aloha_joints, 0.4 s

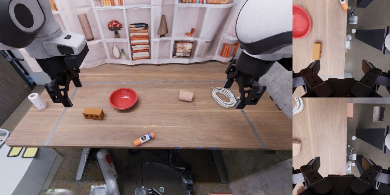R joints 0 -39 -1 -152 -1 113 46, 336 -258 314, 0 0 -100, -100 2 0, 85. L joints 2 -38 0 -151 0 112 45, 343 260 317, -1 0 -100, -100 -2 1, 85. Camera 26 19 638, 68 1 -73, 0 -100 -1
[0.031, -0.659, -0.004, -2.629, 0.004, 1.958, 0.793, 1.00, 0.000, -0.689, -0.016, -2.658, -0.019, 1.965, 0.798, 1.00]

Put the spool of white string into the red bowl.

[0.186, -0.223, 0.056, -2.285, 0.001, 2.049, 1.015, 1.00, 0.000, -0.689, -0.016, -2.658, -0.019, 1.965, 0.798, 1.00]
